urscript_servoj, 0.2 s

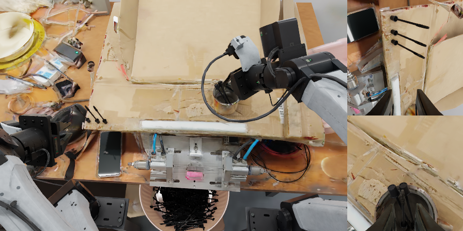R joints 20 77 66 -42 -17 -11, 315 -102 259, 45 47 -76, 63 -77 -11, 21. L joints 50 38 59 -88 36 -47, 142 282 287, 66 -14 -74, 75 3 66, 23. Camera -81 -4 778, 48 7 -87, 7 -100 -4
servoj([0.3424, 1.3375, 1.1548, -0.7349, -0.2983, -0.1907]) # right
rq_move(201) # right
servoj([0.8654, 0.6611, 1.0312, -1.5382, 0.6369, -0.8117]) # left
rq_move(196) # left

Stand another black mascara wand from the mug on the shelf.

servoj([0.3619, 1.3877, 1.2034, -0.7311, -0.2975, -0.1884]) # right
